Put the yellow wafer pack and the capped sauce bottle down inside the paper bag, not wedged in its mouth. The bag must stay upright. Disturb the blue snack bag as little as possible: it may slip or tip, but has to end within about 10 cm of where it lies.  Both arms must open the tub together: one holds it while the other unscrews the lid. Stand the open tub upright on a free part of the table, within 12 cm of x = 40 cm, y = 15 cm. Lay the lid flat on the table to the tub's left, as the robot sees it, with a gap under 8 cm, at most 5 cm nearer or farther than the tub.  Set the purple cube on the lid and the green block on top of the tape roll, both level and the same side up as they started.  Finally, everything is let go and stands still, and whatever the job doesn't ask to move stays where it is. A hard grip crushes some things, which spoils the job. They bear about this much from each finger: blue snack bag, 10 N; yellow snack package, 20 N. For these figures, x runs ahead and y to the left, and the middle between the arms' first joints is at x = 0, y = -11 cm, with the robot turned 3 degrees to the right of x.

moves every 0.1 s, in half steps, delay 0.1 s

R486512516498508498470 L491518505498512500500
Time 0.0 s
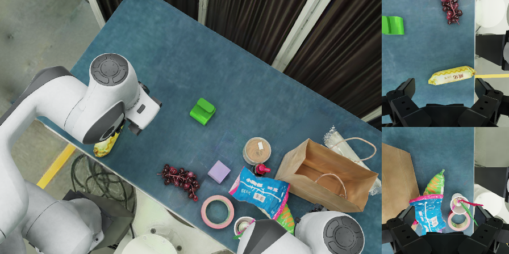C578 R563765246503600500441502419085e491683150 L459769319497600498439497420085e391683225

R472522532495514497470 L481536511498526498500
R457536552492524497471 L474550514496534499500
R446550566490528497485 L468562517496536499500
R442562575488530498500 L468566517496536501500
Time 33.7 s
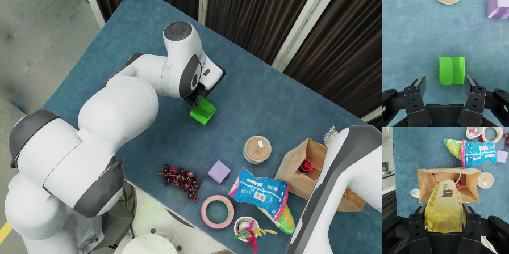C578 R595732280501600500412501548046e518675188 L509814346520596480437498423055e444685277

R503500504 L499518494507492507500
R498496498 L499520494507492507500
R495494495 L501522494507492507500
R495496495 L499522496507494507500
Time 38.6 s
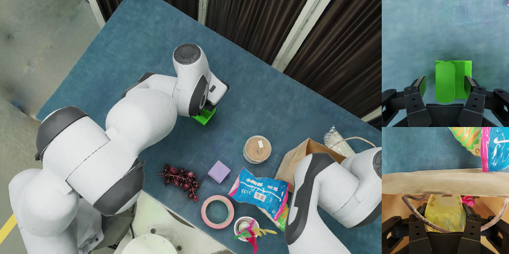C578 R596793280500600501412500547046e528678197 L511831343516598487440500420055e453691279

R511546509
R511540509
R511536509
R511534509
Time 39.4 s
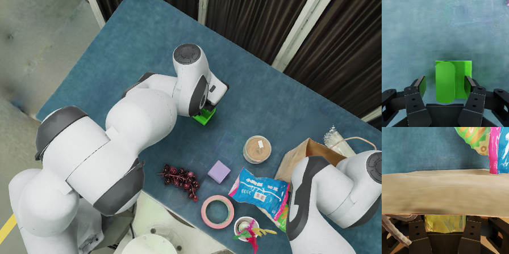C578 R597802279500600501412500547046e531679199 L511831343516598487440500420055e453691279

R509520509
R510516511
R510514511
R510514511
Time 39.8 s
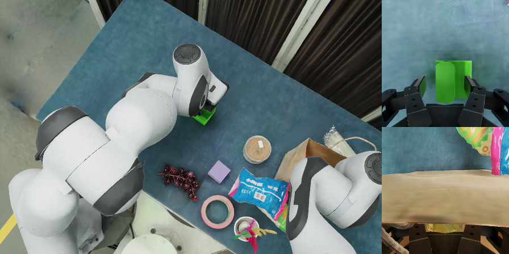C578 R597803279501600501411500546046e532680200 L511831343516598487440500420055e453691279

R508512511
R506508511
R505508509
R503506504
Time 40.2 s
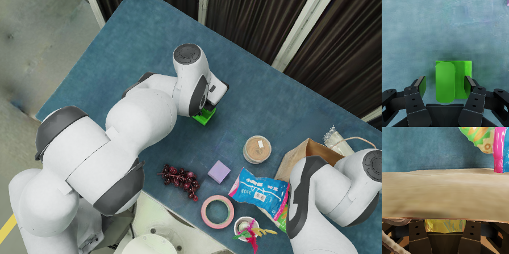C578 R598804280502600500412502547046e532680201 L511831343516598487440500420055e453691279

R502506500
R499504496
R497504494
R497504492
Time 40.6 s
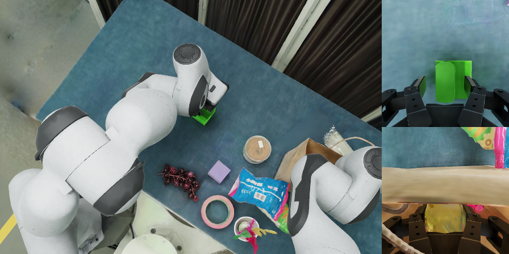C578 R598804281502600500412502547046e533681202 L511831343516598487440500420055e453691279

R495504493
R495504493
R495504493
R495504493
R495504493
R495504493498500500514 L500500500500500500460
R495504495498500500514 L500500500500500500460
R495502495498500500514 L500500500500500500460
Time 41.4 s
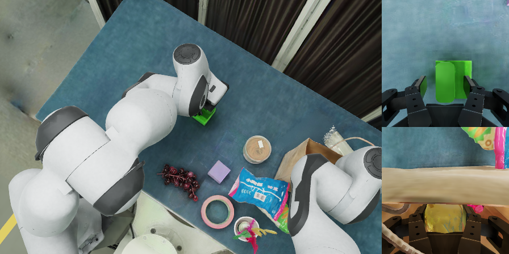C578 R598804281502600499412502547052e533681202 L511831343516598487440500420045e453691279

R500496502 L500500500500500500471
R503488508 L500500498500500500485
R503484510 L500500498500500500485
R503484510 L500500498500500500485
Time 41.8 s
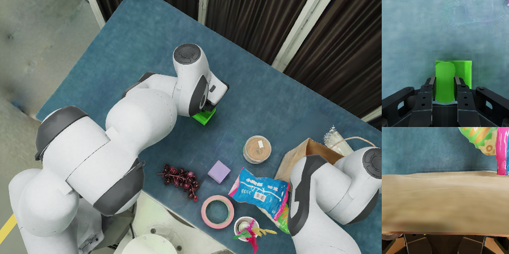C578 R597806279501600497412502547061e534681203 L511830343516598487440500420023e453691279

R503484508
R501488506
R500490500
R498494498
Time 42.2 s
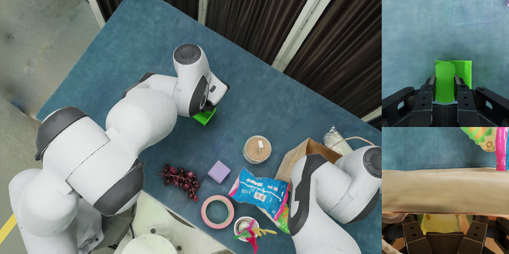C578 R598805281502600498412502547061e534681202 L511830343516598487440500420023e453691279

R495472497 L498476500
R495452495 L498452500
R491424493 L498418498
R489402491 L499388494
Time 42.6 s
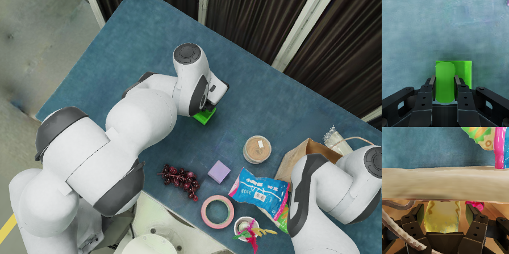C578 R599801281503600499412503547061e532680201 L511829344516598488440501420023e452690278

R487378494 L500372468496496501490
R485364496501500506500 L498370442496490501490
R484372500501500508500 L496402412496486501490
R482386504503500510500 L491436390496484503490
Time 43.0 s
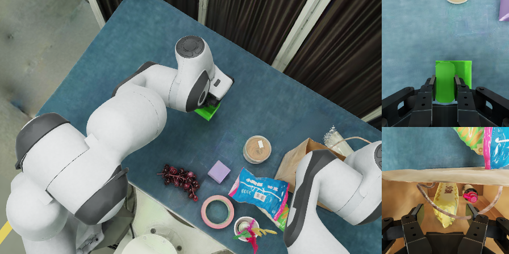C578 R598784280504600498412505548061e525677195 L514815343518598490442502419023e445685274

R481402507503498510500 L485464379496484503490
R483434508501496510500 L481478406498488502490
R472444518499492508525 L484482409500488502490
R461446528497490508525 L488480411500486502490
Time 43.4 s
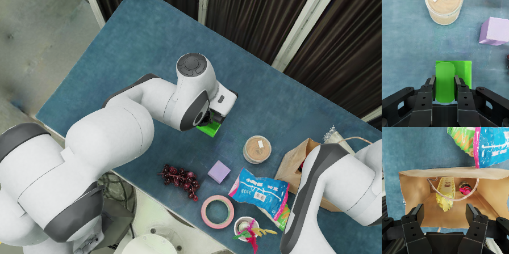C578 R597768280504600499413504549061e521676191 L515811328518598488448500415023e437680268

R451440537495488509524 L491478402502484502490
R456450532495490509512 L493476416502488500490
R447462542493490507500 L492474412502488500490
R438474547493490505500 L492474410502486500490
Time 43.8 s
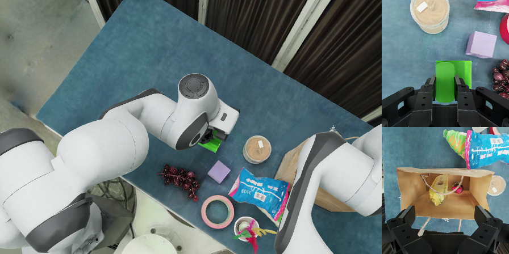C578 R592759284503600497411504545085e519676191 L516811316518598489454499411023e433678265

R429484556491490505500 L493474402502484500490
R440492549491492505500 L491476418502486500490
R443500552488490504500 L490476415502486500490
R447506556488490504500 L490476415504486499490
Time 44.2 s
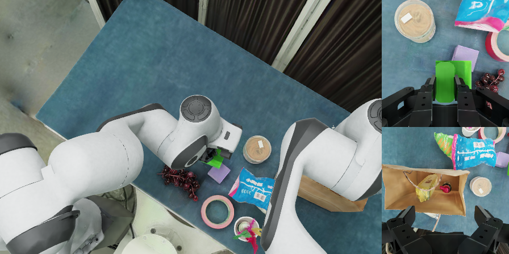C578 R581755290503600494409505541085e518676192 L518810303518598490461498408023e428677262

R442510564486490504500 L493474406504484499490
R453514557488492504500 L491476420504488497490
R452524559486490504500 L493476418504488497490
R452532559486488504500 L491476418504486497490
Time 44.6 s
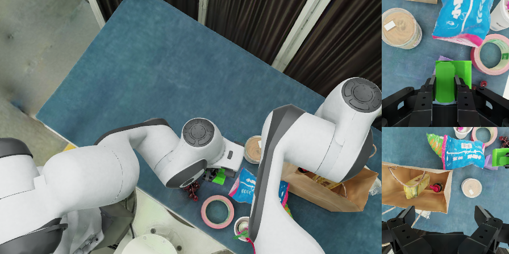C578 R573754296503600491407507537085e519676194 L519809292519598492467498406023e425676260

R444538564484488504500 L492476410504484499490
R455536557486490504500 L492476424504488499490
R459550554484490504500 L491478422504486497490
R462562550484488504500 L493480420504486497490
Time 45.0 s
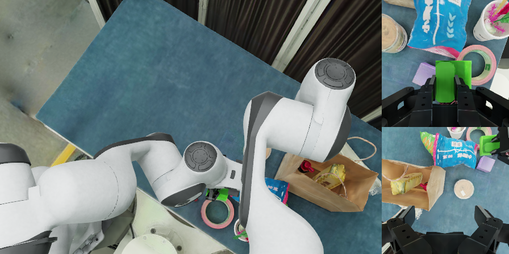C578 R564757303504599486406509532085e521678200 L520809280519598493473498404023e423675257

R462576550484486504500 L492484414504484497490
R470568543486490504500 L492484428504486499490
R475576538486490504500 L490504453506488499490
R481584535486490504500 L489522477506488499490
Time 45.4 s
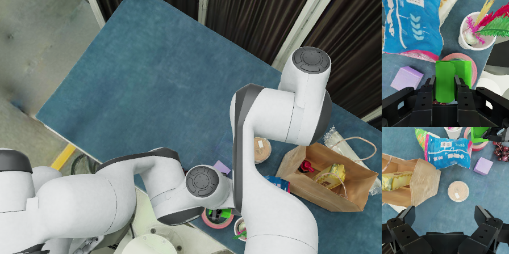C578 R557766308506598480404511526085e523680207 L521809266519598494481497402023e422675254

R481594535486488502500 L487542492506486497490
R486580532490490503500 L490542497504490499490
R486588532490490503500 L494544499504494501490
R490592528490490503500 L500540498
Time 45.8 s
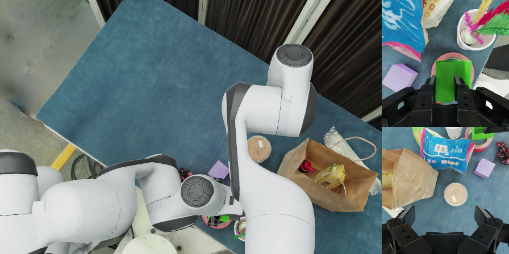C578 R554776311507597475403513521085e526683213 L519813264521598496486499401023e424676254

R490600528490490503500 L503536495
R491584525492492503500 L503528495
R491590521492492503500 L503522494
R493596519490490503500 L505518493
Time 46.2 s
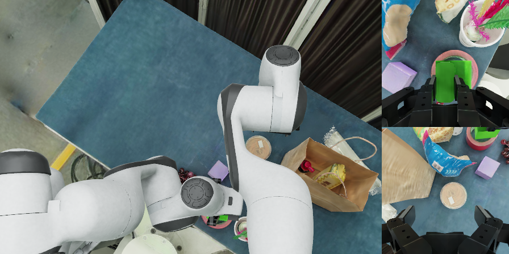C578 R553788312508595471402513516085e528687219 L519818264520598497487500401023e428676254

R491604519490490501500 L505514493
R492588517490492503500 L505510493
R494592513490492503500 L505508493
R497586508492492503500 L505506493
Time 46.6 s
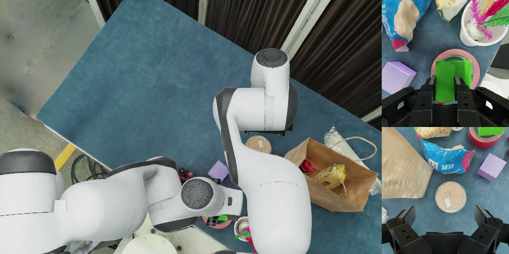C578 R551798313510594468402514511085e530690224 L519819265520598497487500401023e430677255

R499582508492492501500 L507504493
R499576506492494501500 L507504493
R499568504494494503500 L507502491
R499560504494496503500 L505502493
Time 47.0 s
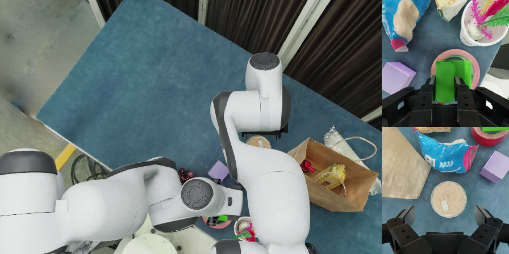C578 R550808313511593465401515507085e531694228 L519820264520598498487500401023e431677255

R503550504496496503500 L503502495
R502544502 L504502499
R502540502496496503500 L505500503
R502540500 L503500504
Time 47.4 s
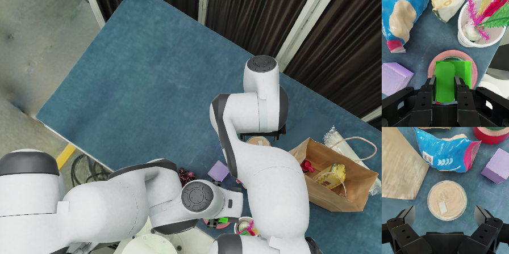C578 R550813312512592464401515506085e532696231 L519820263520598497487500401023e431677254

R502540498496496503500 L503500504
R500540498 L501500504
R500536498
R500530500
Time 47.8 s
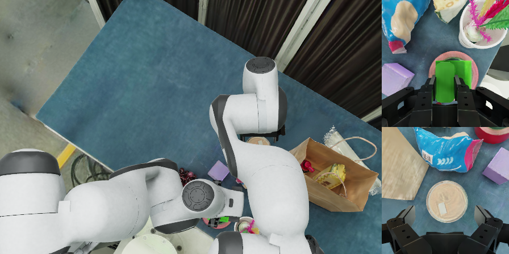C578 R550816312512592463401515505085e532697232 L520820263520598497488500401023e432677254

R500526500
R502524502
R502524502
R502524502
R500522502
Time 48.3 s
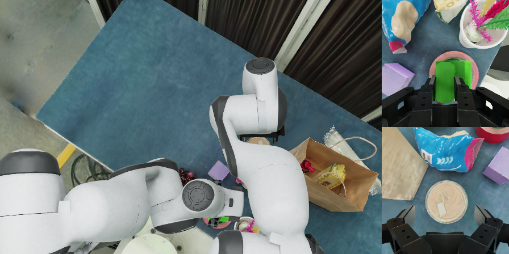C578 R550817311512592463401515504085e533697232 L520820264520598497488500401023e432677254

R500516502
R500508502
hold
R501494504
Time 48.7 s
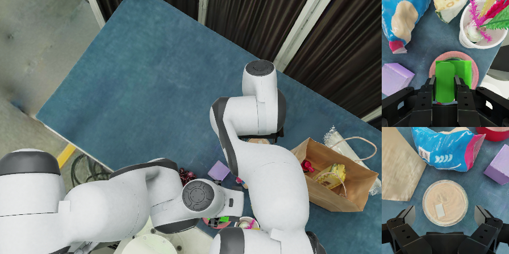C578 R550821311512592462401514504085e533699233 L520820264520598497488500401023e432677254

R503492506
R501492504
R500494500
hold
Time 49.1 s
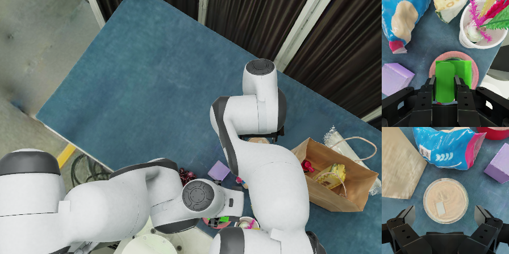C578 R550820312512592463401514504085e533699234 L520820264520598497488500401023e432677254

R499498496
R499498496
R499498496
R499498496
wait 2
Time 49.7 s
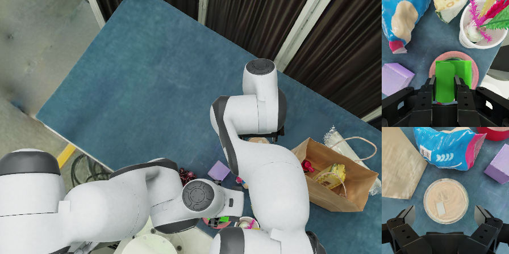C578 R550820312512592462401514503085e533699234 L520820264520598497488500401023e432677254

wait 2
R497516492 L500502498
R496532486 L501506496
R495544480 L501506496
R495552480 L501506496
R498554482 L501504496
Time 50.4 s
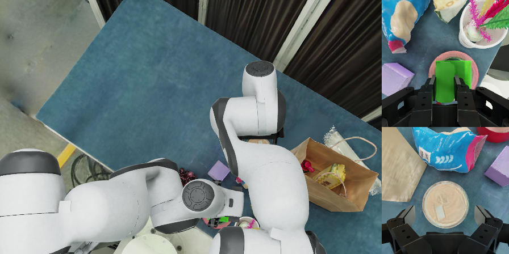C578 R550821310512591461401514503085e533699234 L520820263520598497488500401023e432677254

R498552484 L504502497
R505540489 L504504497
R509530495 L504506499
R514520498 L504508499
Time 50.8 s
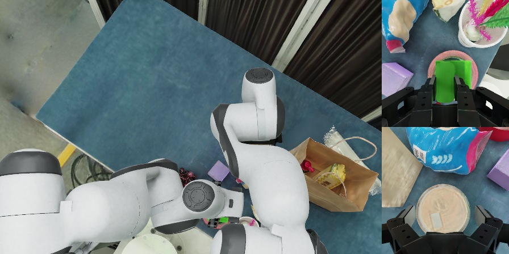C578 R550827308511591461401513503085e534700235 L519821263520598497487500401023e432677254

R516516500504500499500 L504508499
R514516502503500508500 L504508499
R510518503504500516500 L504508499
R508520503505500522500 L506506501
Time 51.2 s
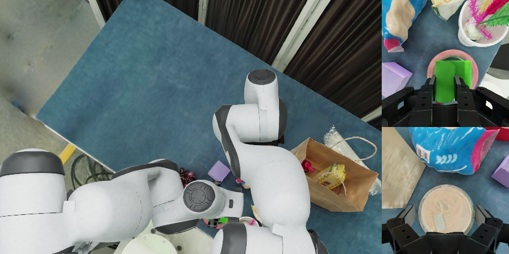C578 R552828307511591461401513503085e534701235 L519822263519598497487500401023e433678255

R505524505504502528500 L506504501
R501522506505504524500 L504504501500498498532
R495520511504504516500 L504504501500498498532
R491516511504504512500 L504504501500498498532
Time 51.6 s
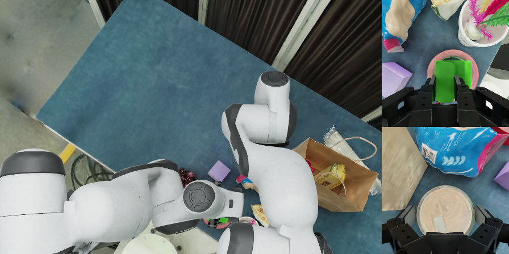C578 R555829306504592461400505501085e537701234 L519822263519598497487500401028e434678255

R486514514505504509500 L504502499500500498521
R486512512505504507500 L504502499500500498508
R487510512505504507500 L502498498
R491510509503504508500
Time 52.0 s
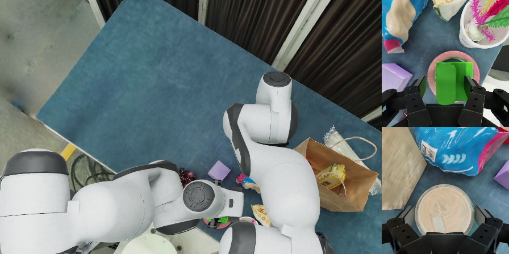C578 R554830307502592461400503501085e538702234 L520823263520598497488500401055e435678255

R493508505503504506500
R497506505
R498504502
hold
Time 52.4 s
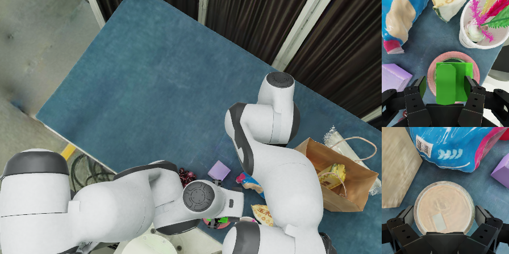C578 R553831307499593463400500503085e539703235 L520823263520598497488500401055e435678255

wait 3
L494474501
L490452501
R500498498500500498480 L481426507500500498530
R500498498500500498480 L470404514500500498530
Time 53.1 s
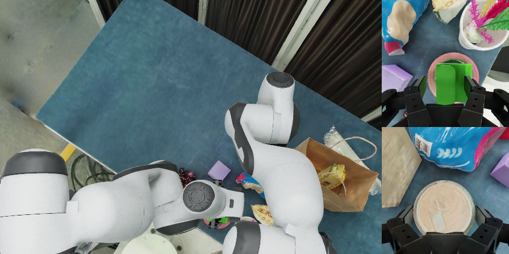C578 R553832308498593463400500503085e540703235 L520822263521598497488500401055e435678254

R500482498500500498481 L457410542497504492528
R499466494498500498485 L443424570496506486515
R499454494498500498485 L433446588494508483500
R497438492498496498485 L429466586492508483500
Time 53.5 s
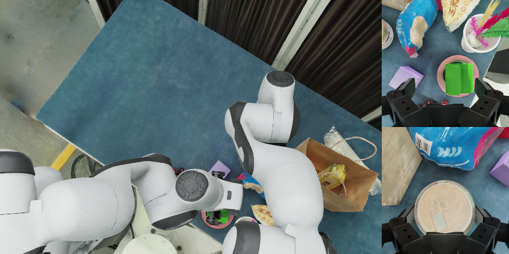C578 R553831309498593463400500504081e539702234 L520810269527596495486499401085e421675255

R495426493498492498490 L434476578491510481500
R493422491498490498490 L441480573491510477500
R492432489498492498490 L456482550491508481500
R486444490498484498490 L458482550491508479500
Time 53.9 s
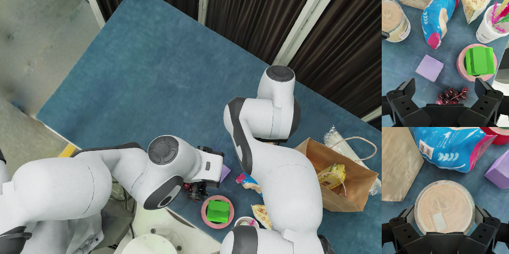C578 R552825310499593463400499501081e538700233 L512807283534594492482498402085e412675258

R481456491498476498490 L461480552489510477500
R475462491498470498490 L458478560489512475500
R480468489497476496490 L464480545489510479500
R482472488497474492490 L463478541485510478500
